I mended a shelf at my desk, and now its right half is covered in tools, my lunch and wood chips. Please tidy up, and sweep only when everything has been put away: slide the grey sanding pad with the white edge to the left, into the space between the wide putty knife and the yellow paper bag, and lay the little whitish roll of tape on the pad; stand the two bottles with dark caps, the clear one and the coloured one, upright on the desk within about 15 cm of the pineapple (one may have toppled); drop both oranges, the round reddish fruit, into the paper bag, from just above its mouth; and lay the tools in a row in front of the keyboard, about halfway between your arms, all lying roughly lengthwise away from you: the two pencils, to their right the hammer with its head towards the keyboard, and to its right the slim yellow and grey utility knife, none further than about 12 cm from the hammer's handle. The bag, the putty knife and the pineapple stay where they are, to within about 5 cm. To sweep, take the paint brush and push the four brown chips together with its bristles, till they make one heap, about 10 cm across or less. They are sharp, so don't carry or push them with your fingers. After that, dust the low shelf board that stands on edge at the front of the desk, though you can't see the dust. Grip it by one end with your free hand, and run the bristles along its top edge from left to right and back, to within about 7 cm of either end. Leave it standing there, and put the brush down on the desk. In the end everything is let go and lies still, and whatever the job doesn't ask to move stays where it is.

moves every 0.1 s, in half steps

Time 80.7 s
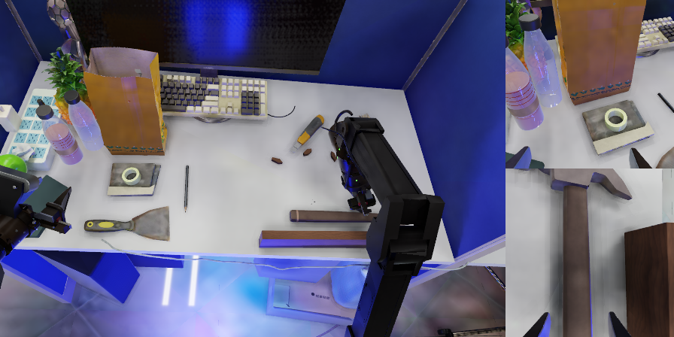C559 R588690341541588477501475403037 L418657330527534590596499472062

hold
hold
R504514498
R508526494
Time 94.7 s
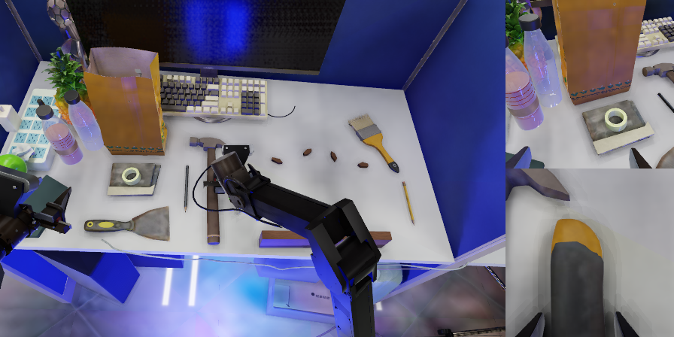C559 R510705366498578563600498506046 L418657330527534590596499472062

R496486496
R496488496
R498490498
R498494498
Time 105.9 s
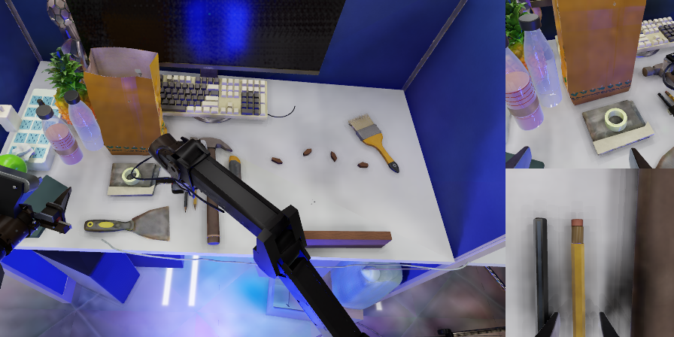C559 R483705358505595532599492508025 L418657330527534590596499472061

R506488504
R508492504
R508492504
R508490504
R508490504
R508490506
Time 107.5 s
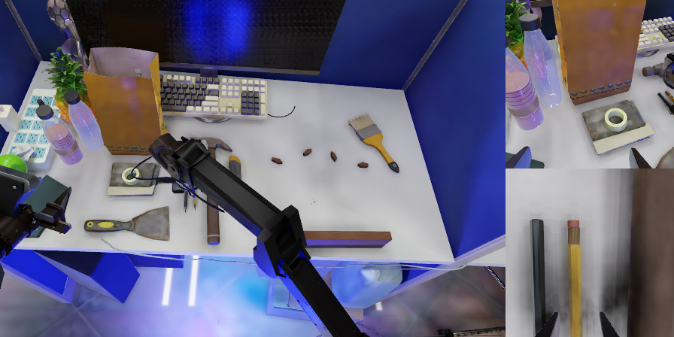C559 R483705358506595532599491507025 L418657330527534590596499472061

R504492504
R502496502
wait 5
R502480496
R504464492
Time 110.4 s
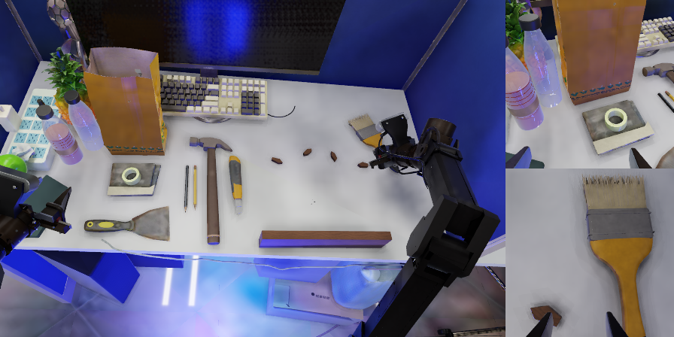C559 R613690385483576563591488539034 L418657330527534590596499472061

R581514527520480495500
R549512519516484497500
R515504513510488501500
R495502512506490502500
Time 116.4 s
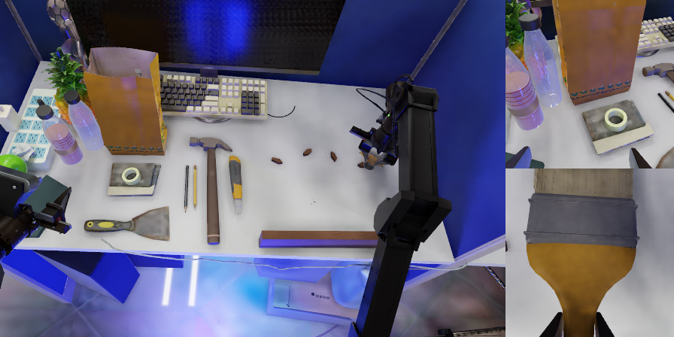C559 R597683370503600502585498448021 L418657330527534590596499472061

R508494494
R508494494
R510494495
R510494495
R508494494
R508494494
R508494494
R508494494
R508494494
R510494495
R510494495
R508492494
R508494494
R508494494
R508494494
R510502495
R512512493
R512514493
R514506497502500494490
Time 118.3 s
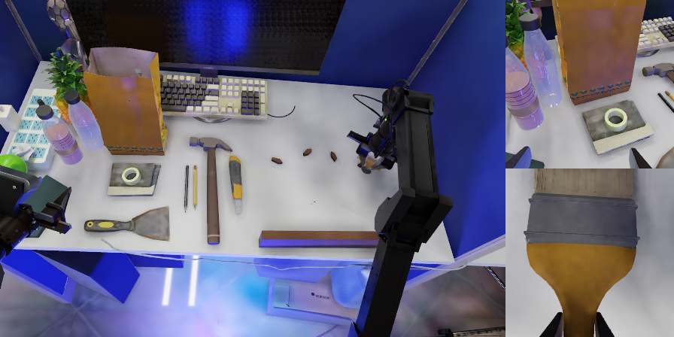C559 R597688369503600500585498448021 L418657330527534590596499472061

R516498499504500494490
R514496497502500494490
R510494497500504494490
R504494496500506494490
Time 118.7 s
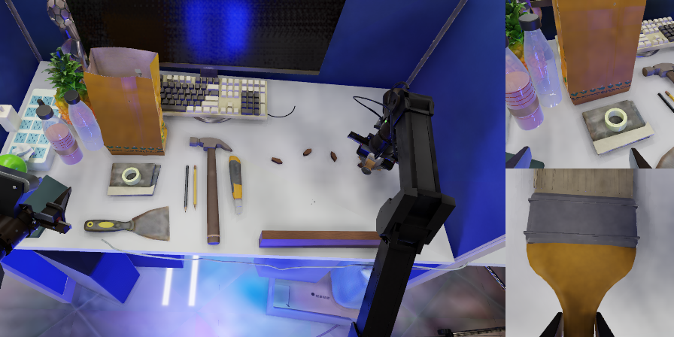C559 R598688369503600502585498447021 L418657330527534590596499472061

R494494498500516494490
R486496499500524494490
R476496501500538494490
R468496500500546494490
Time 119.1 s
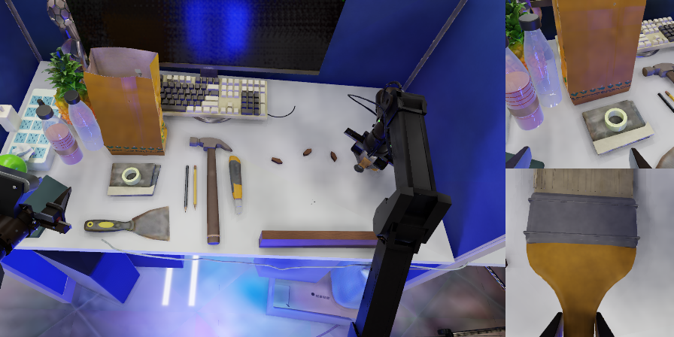C559 R593689371504600502575498433021 L418657330527534590596499472061

R458496500500550494490
R458496498500552492490
R452496493498548494490
R449496487496544498490
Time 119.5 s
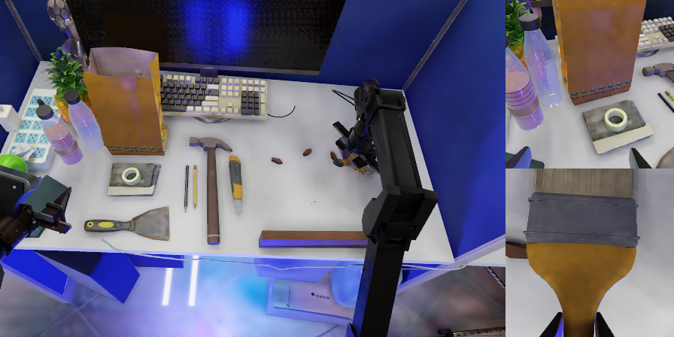C559 R583689371506600502553498415021 L418657330527534590596499472061

R443494475494528502490
R440492467492514506490
R432486462491504510490
R428484460491502512490
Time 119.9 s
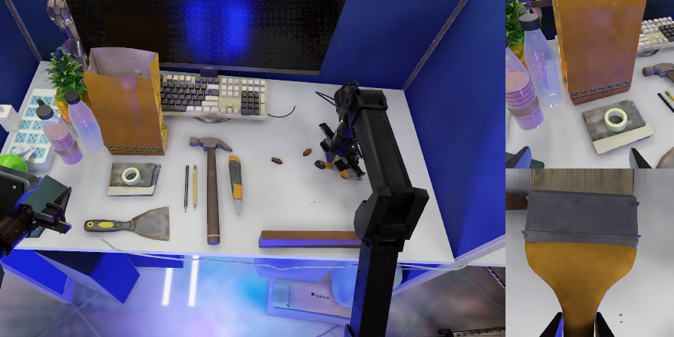C559 R573689368503600498546497411021 L418657330527534590596499472061

R428484460493502512490
R432484460493502512490
R434484460493502512490
R438484462491500512490
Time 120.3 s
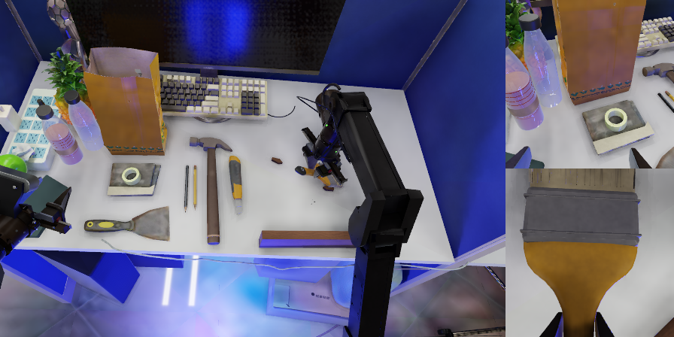C559 R557687361493600494546497411021 L418657330527534590596499472061

R454486471493500510490
R471488476496502506490
R495472486498500502490
R512458495
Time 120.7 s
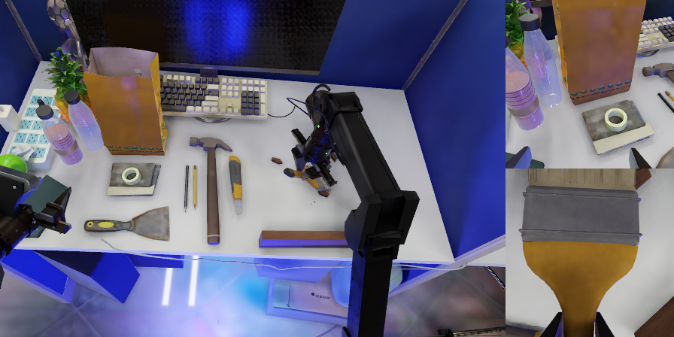C559 R550684359488599493546499411021 L418657330527534590596499472061

R545452513510474495490
R569460522517450491490
R588482533517428485490
R594498539515418483490
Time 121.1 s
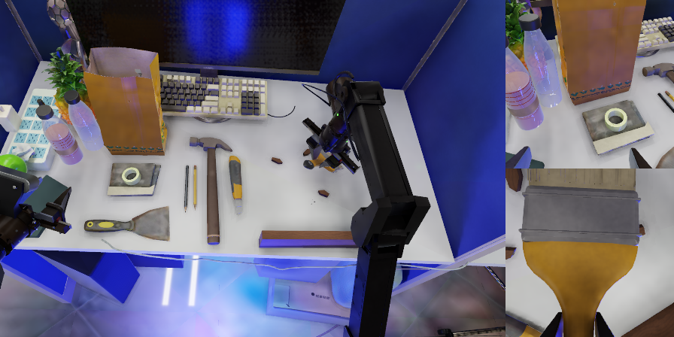C559 R561678364491600500570507429021 L418657330527534590596499472061

R594512537511412479490
R594512535511412477490
R586514535511414477490
R580522537511418477490
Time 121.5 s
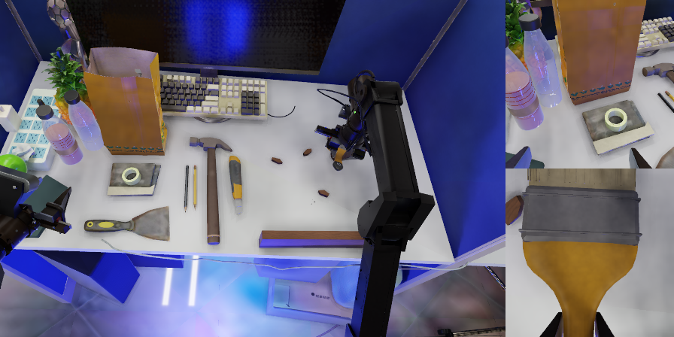C559 R576682372499600505596502473021 L418657330527534590596499472061

R555532527507442482490
R537538516503462486490
R520528507501482490490
R512516503500492494490
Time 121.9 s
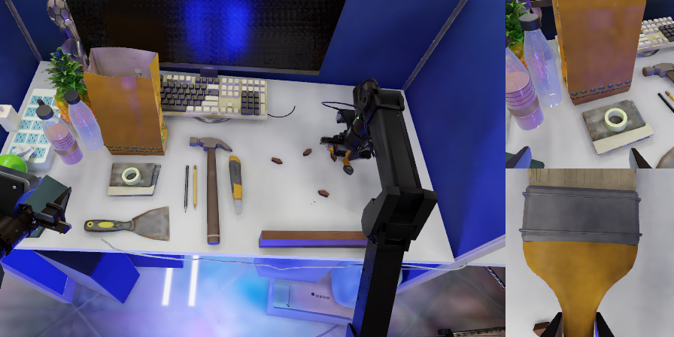C559 R582689375502600507600498494021 L418657330527534590596499472061

R506504500502500494490
R502498498500506496490
R494488496500516496490
R488484493500524496490
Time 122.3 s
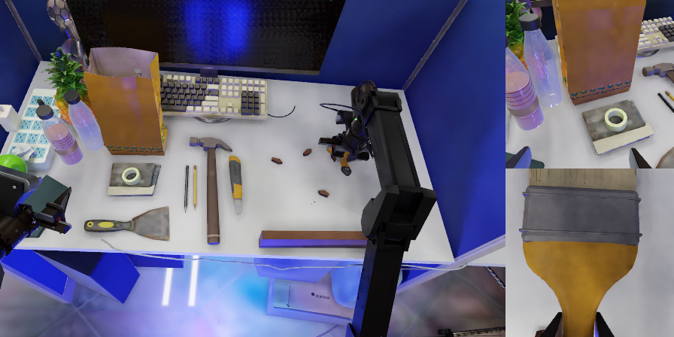C559 R581690375503600507599498489021 L418657330527534590596499472061

R477488487496536498490
R471486482494544498490
R467486478494548498490
R465490474492548498490
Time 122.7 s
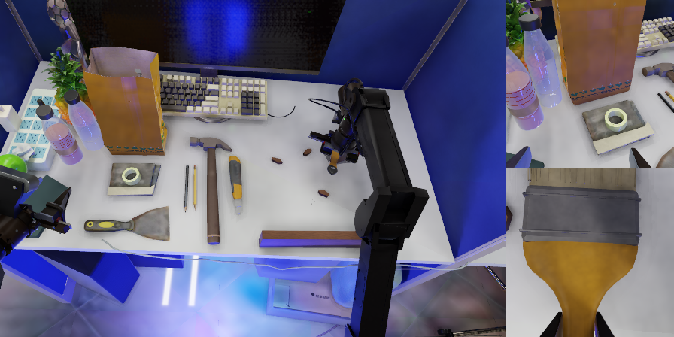C559 R573689372503600503594499465021 L418657330527534590596499472061

R464490458490538499490
R463488444488530501490
R462484432486516503490
R462484428486508505490
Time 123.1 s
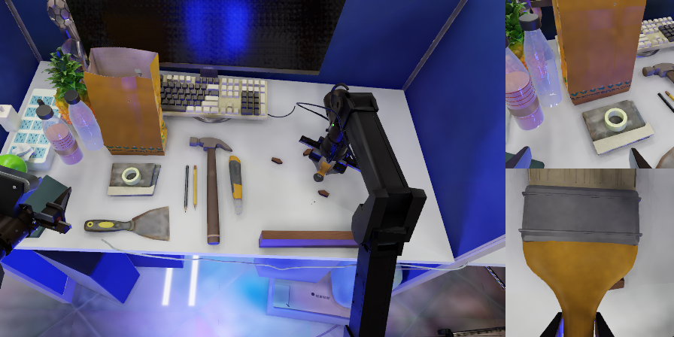C559 R565689363500600495587497451021 L418657330527534590596499472061

R466480432486502507490
R466480434483502509490
R477482449484502505490
R486484459488500503490
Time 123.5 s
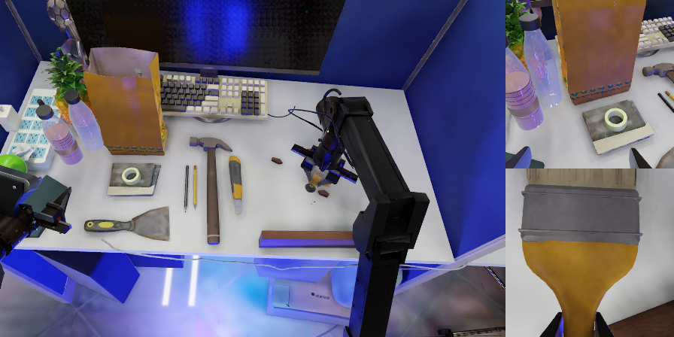C559 R559687353494599487587499451021 L418657330527534590596499472061

R499474478494500500490
R506462492
R515454525510482497490
R517460547520464495490
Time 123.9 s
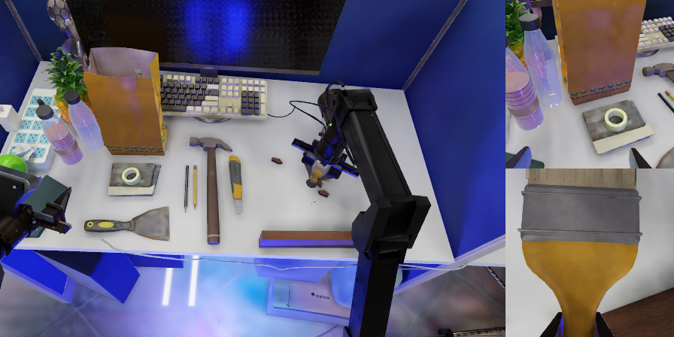C559 R558680356493599490590502456021 L418657330527534590596499472061

R522484569523444491490
R527502586525432487490
R525518582523432483490
R524520575523436481490
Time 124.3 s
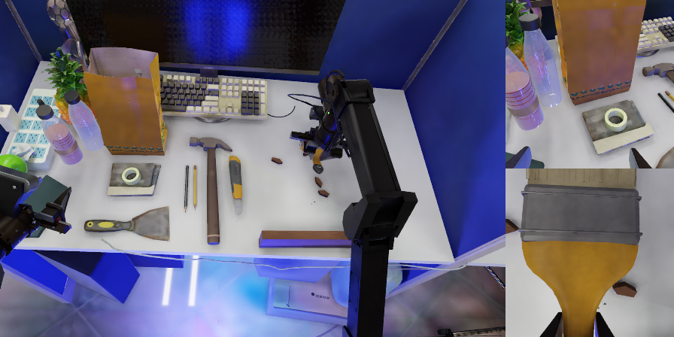C559 R560682371498600504600502493021 L418657330527534590596499472061

R519514555519452483490
R514510537515466487490
R513502517507482490490
R510496507504492494490
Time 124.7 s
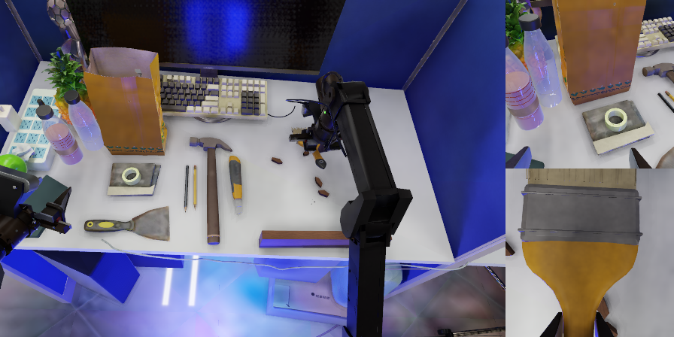C559 R561685377501599511599498512021 L418657330527534590596499472061

R510492503502498494490
R510492499
R510490499
R510492499
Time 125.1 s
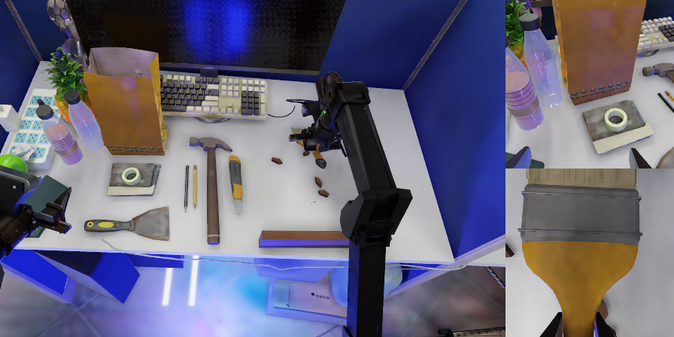C559 R561685377501599511599498512021 L418657330527534590596499472061

R510492499
R508490498
R508490498
R510492499
R510492499
R510492499
R510492499
R508492498
R508492498
R510494497
R510494497
R510494499
R508490498
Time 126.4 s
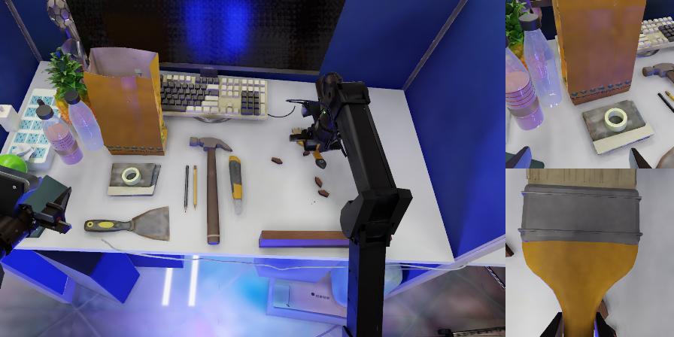C559 R561685377501599511599498512021 L418657330527534590596499472061

R510490499
R510490499
R508492498
R510492499
R510492499
R510490499
R510502497498500496490
R512512495496500494490
R515522491494500494490
R517526491494500494490
R516516495
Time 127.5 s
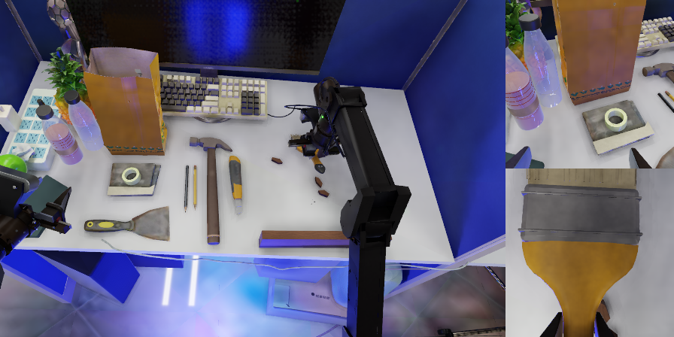C559 R562690376501600507599498512021 L418657330527534590596499472061

R514504499
R514492495498500496490
R515484487496498496490
R522482467490492493490
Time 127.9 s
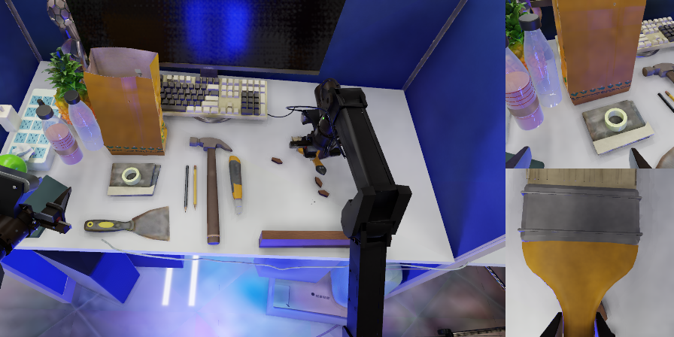C559 R563691374502600505599498513021 L418657330527534590596499472061

R529484450484484493490
R532480434482482493490
R534480426484482493490
R530480424482488493490
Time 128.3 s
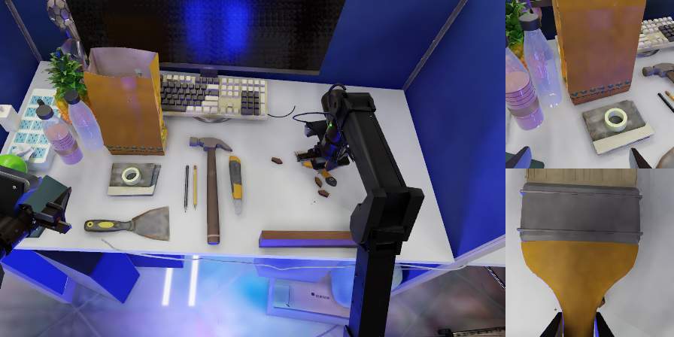C559 R567689363503600495598498522021 L418657330527534590596499472061

R526478425478494491490
R524480425478498491490
R523480421480498491490
R522484437484498493490
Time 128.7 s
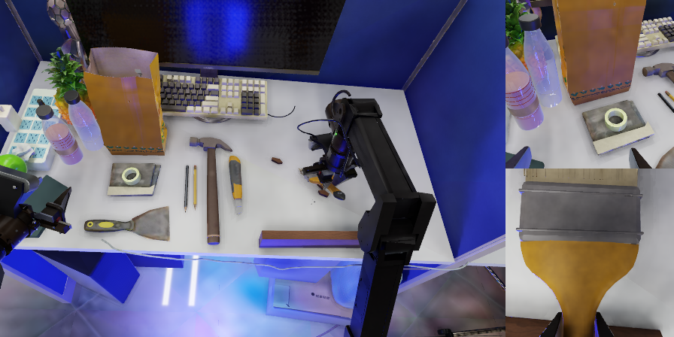C559 R569687351505599484597499523021 L418657330527534590596499472061

R518486457490498493490
R513476481496498494490
R508460494498498494490
R475450523508490496490
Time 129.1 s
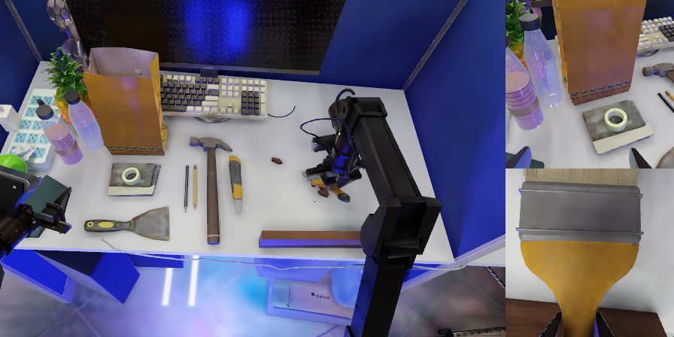C559 R569682350506599484597498524021 L418657330527534590596499472061

R444454541516482499490
R407482555520476501490
R392504562520474503490
R400528562516476505490
